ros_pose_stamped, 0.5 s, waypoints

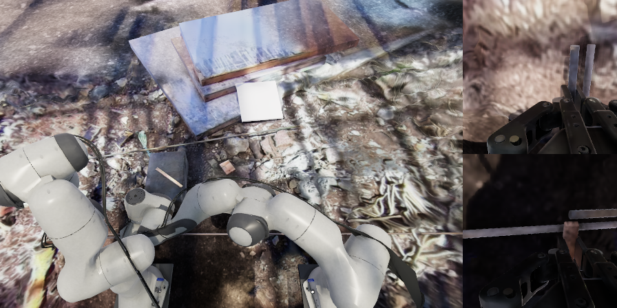R 238 427 17, -2 23 -97, -1 97 23, 13. L 200 612 17, -11 0 -99, 99 1 -11, 9. Camera -151 -15 1181, 57 3 -82, 1 -100 -2
right_pose: {position: {x: 0.2383, y: 0.4268, z: 0.0173}, orientation: {x: 0.007, y: -0.993, z: -0.114, w: 0.010}}
right_gripper: {position: 0.0134}
left_pose: {position: {x: 0.2005, y: 0.6117, z: 0.0173}, orientation: {x: -0.702, y: -0.710, z: 0.039, w: 0.039}}
left_gripper: {position: 0.0094}

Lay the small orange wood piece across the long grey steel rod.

right_pose: {position: {x: 0.2377, y: 0.4230, z: 0.0277}, orientation: {x: 0.011, y: -0.994, z: -0.111, w: 0.010}}
right_gripper: {position: 0.0321}
left_pose: {position: {x: 0.2008, y: 0.6110, z: 0.0175}, orientation: {x: -0.703, y: -0.709, z: 0.039, w: 0.039}}
left_gripper: {position: 0.0000}
